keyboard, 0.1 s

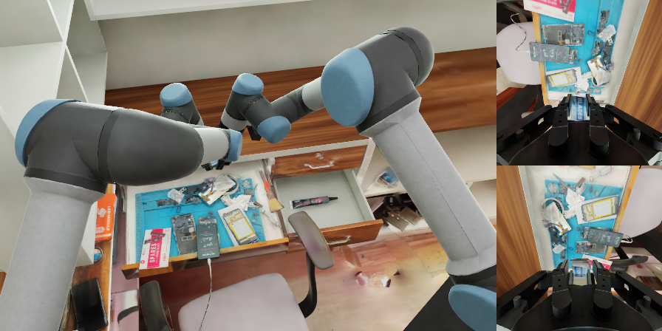R -92 961 832, -33 94 -9, 26 0 -97, 42. L -127 963 824, 20 98 6, -27 0 96, 24. Camera 1431, 0 77 64, 100 0 0

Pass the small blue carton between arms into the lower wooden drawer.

R> f1 x4 L> x24
